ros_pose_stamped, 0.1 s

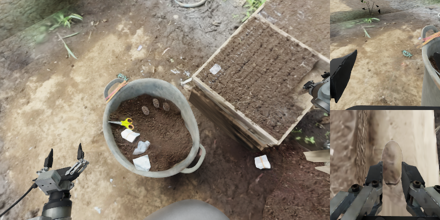R 416 -841 354, 26 -62 -74, -93 -35 -3, 20. L 544 214 443, 96 -14 -25, -15 -99 -2, 92. Camera 349 -78 992, 33 -14 -94, -38 -93 0
right_pose: {position: {x: 0.4155, y: -0.8411, z: 0.3537}, orientation: {x: 0.764, y: -0.534, z: 0.305, w: 0.195}}
right_gripper: {position: 0.0200}
left_pose: {position: {x: 0.5440, y: 0.2138, z: 0.4430}, orientation: {x: 0.789, y: -0.067, z: 0.610, w: 0.038}}
left_gripper: {position: 0.0922}

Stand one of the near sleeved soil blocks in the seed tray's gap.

right_pose: {position: {x: 0.4157, y: -0.8437, z: 0.3469}, orientation: {x: 0.763, y: -0.535, z: 0.306, w: 0.195}}
right_gripper: {position: 0.0000}
